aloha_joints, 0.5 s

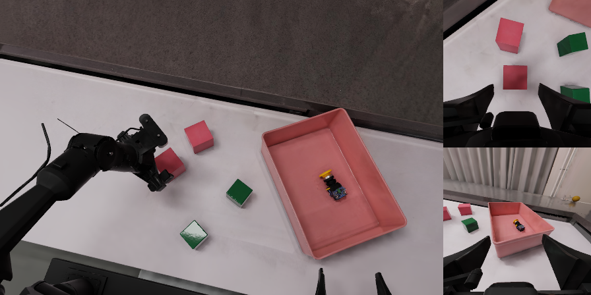R joints 7 -2 2 1 16 -8, 176 -264 150, 97 13 -21, 16 -98 13, 100. L joints -11 96 -59 -18 44 40, 331 185 99, 25 -21 -94, -63 -77 1, 89. Camera 163 -9 754, 35 7 -94, 22 -98 0
[-0.193, 1.668, -1.026, -0.307, 0.765, 0.692, 0.90, 0.125, -0.031, 0.030, 0.018, 0.277, -0.146, 1.00]

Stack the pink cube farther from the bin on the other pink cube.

[-0.187, 1.659, -1.003, -0.311, 0.742, 0.700, 0.90, 0.125, -0.031, 0.030, 0.018, 0.277, -0.146, 1.00]
